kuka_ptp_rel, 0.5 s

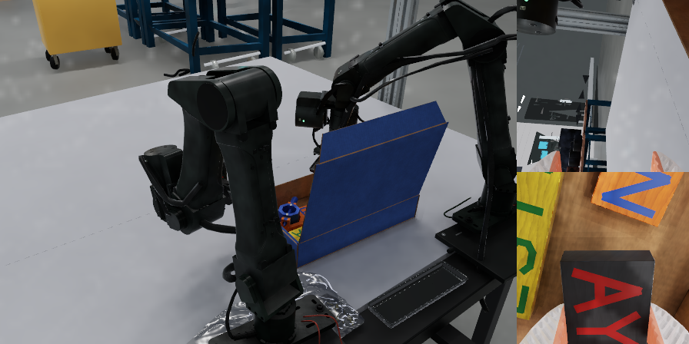R joints 44 108 71 -53 0 -62, 244 -61 54, 0 -1 -100, 97 26 0, 40. L joints 13 102 23 64 82 98, 300 171 146, 30 -95 -5, -13 1 -99, 47. Camera -404 589 625, 71 -48 -51, -56 -83 0

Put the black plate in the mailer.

R: PTP_REL {A1 -0.02, A2 1.61, A3 -2.09, A4 3.70, A5 0.00, A6 -0.02}
R: GRIP(28.7)
L: GRIP(46.0)
